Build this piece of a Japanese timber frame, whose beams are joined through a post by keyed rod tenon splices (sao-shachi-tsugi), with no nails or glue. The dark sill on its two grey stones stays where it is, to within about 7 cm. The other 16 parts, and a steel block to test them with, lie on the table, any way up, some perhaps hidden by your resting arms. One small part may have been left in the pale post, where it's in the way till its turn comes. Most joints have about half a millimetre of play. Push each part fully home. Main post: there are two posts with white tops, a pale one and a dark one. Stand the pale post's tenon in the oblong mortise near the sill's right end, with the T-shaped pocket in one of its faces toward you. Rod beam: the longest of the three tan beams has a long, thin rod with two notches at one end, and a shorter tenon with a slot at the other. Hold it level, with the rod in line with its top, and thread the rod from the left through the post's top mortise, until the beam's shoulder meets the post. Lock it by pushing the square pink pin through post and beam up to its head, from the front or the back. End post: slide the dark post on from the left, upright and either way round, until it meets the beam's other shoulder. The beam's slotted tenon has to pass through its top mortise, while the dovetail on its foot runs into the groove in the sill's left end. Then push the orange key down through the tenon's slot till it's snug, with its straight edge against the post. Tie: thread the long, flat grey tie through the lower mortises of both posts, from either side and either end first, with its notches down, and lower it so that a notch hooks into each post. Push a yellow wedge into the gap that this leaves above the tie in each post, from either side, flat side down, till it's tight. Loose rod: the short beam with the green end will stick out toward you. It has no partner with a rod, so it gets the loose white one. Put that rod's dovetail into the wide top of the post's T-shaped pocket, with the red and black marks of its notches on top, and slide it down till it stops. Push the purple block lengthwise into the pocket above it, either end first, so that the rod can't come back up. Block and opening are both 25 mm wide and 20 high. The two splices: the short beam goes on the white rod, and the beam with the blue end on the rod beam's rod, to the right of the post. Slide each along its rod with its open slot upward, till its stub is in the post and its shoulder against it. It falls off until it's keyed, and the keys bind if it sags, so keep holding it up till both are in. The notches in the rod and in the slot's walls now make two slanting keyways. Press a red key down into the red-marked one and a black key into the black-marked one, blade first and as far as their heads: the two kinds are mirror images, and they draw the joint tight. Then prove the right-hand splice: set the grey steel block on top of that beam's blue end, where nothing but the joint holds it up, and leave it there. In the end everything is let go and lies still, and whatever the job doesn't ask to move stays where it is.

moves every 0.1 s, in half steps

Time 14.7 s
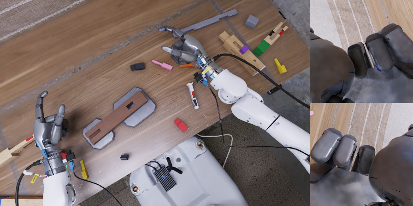C578 R505653335404473505511447416095e614630235 L425652284553486584429546553094e464629143

R523502501508494490460
R546506503516488478460
R571508508524482468479
R581508508528478466500
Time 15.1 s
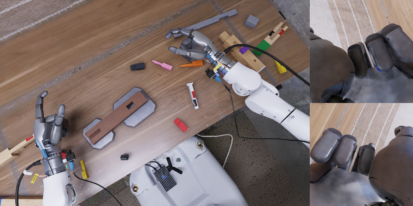C578 R514654334401489492512456411051e621625238 L425652284553486584429546553094e464629143

R594510511533476460500
R601514512534476456500
R603510513533476454500
R602508511534474456500
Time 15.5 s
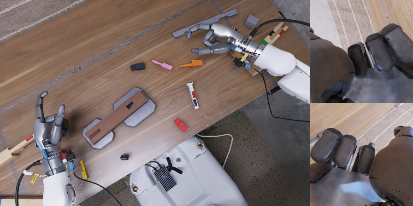C578 R533657335406524475519473405049e632614244 L425652284553486584429546553094e464629143

R601508512536474456500
R603510513536474456500
R600510510534474456500
R601510512534474456500
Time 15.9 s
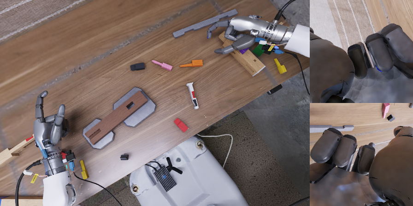C578 R553660336425559468532490406049e637603250 L425652284553486584429546553094e464629143

R600510510534474456500
R600508510534474456500
R598508510534474456500
R596506511534474456500
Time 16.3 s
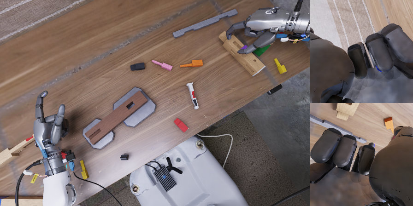C578 R574663338456586474549499413049e640593253 L425652284553486584429546553094e464629143

R590504508533476460500
R583504505529478463500
R558508502521482473500
R537514500515488483500
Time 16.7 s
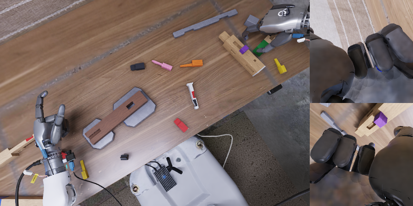C578 R589665339480597487561502420049e644586253 L425652284553486584429546553094e464629143

R520512500510492490500e502510491
R516508501507494492500e500514492
R504498501
R503496504
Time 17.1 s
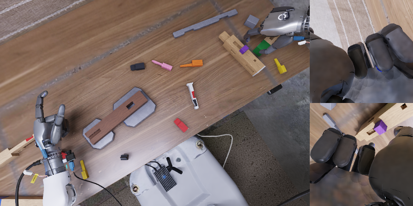C578 R591667339485598490564502423049e644587252 L425652284553486584429546553094e464629143

hold
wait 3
R488524509500504498489
R472548520500506498489
R465556518500504498500
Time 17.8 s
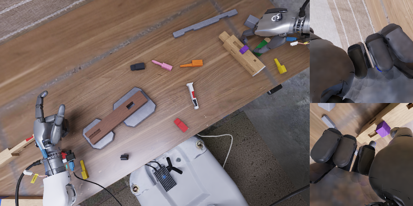C578 R589671341486599491562502422037e642590253 L425652284553486584429546553094e464629143

R477550507
R488544502
R498534498
R497520496
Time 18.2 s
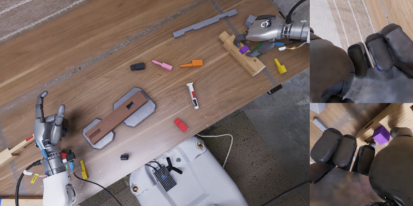C578 R586680342486599491562501421037e638595254 L425652284553486584429546553094e464629143

R498510500
R500506500500502500463
R500504498500502500463
R500504498500500498485
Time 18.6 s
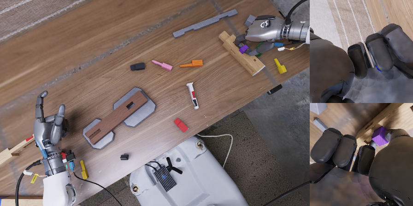C578 R586680342486599491561502421018e638595254 L425652284553486584429546553094e464629143

R500502498500498498485
R502502498500500498485
R502494498
R500484498
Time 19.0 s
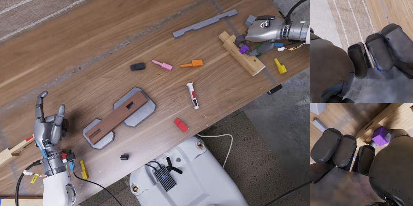C578 R586680341487599491561501421018e639595254 L425652284553486584429546553094e464629143

R500476500
R499470504
R499472504
R499472504
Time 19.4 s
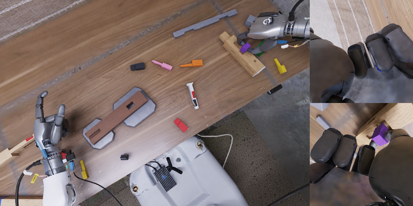C578 R586675341487599491561501421018e640593253 L425652284553486584429546553094e464629143

R500482502
R500492502
hold
R498496502
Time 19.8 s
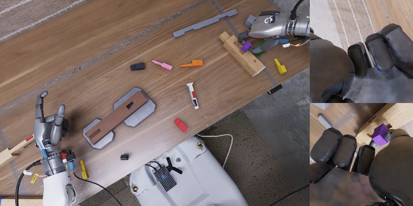C578 R586674341487599491561501421018e641592253 L425652284553486584429546553094e464629143

R498496502
R498496502
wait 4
R469496470495490497490
R438494439492482493490
R414492420492476493490
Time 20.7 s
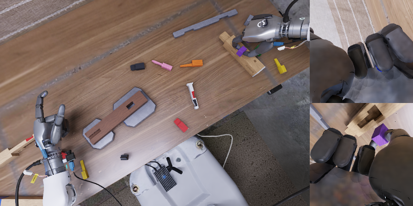C578 R578673334490599487566496425018e642593252 L425652284553486584429546553094e464629143

R414496414492476491490
R413496414492478493490
R411498415495478495490
R412504410497478496490
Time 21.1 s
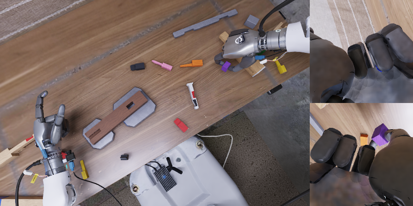C578 R562671319498598482576490436018e642595251 L425652284553486584429546553094e464629143

R411504408497480496490
R411504408498482498490
R409504409498482502490
R411506408500482502490
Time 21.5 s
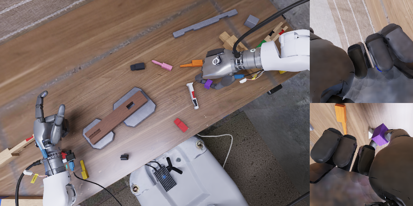C578 R545672302501598482583489445018e640600249 L425652284553486584429546553094e464629143

R411508408500484502490
R411508408501488504490
R413508408501490506490
R413510406504490507490
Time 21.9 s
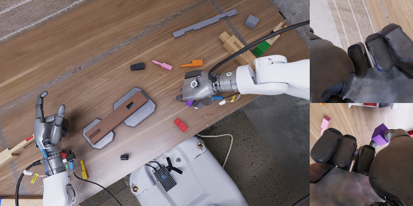C578 R530673288500599483587492451018e637607247 L425652284553486584429546553094e464629143

R411510406504492507490
R412512404502494510490
R412512404500496510490
R414516402500500510490
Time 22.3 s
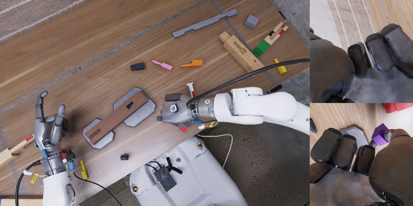C578 R511676269494599487588499453018e630619241 L425652284553486584429546553094e464629143

R412514402501500512490
R419524405501502512490
R424534412501504512490
R454540438497500507490
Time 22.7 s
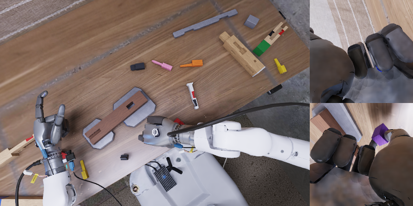C578 R496680254486598490587507451018e623628232 L425652284553486584429546553094e464629143

R482542465
R499538496
R499528494
R496520493
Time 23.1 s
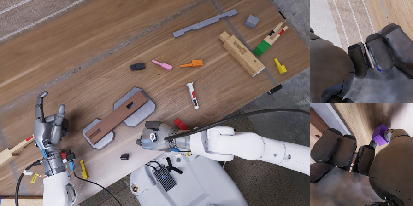C578 R495686252486598489587507451018e622630230 L425652284553486584429546553094e464629143

R498514492
R499508494
R499504494
R499504494
R499504494
R497504495
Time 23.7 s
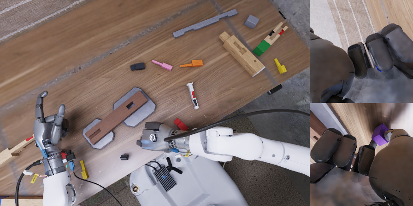C578 R495687252486598489587507451018e621630230 L425652284553486584429546553094e464629143

R499502496
hold
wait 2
R500500500500500500527
R500500500500502500527
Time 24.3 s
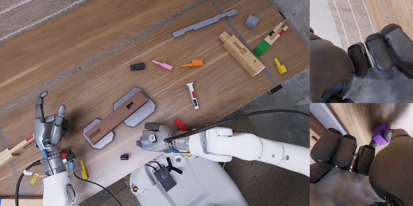C578 R495688251486598489587507451028e621630230 L425652284553486584429546553094e464629143

R500500500500502500521
hold
hold
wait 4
R503476504
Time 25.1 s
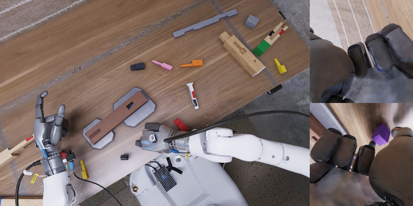C578 R495687251486598488587506451040e622630230 L425652284553486584429546553094e464629143

R506452507
R510442531504506499513
R515444552508512498513
R523464579509522496531
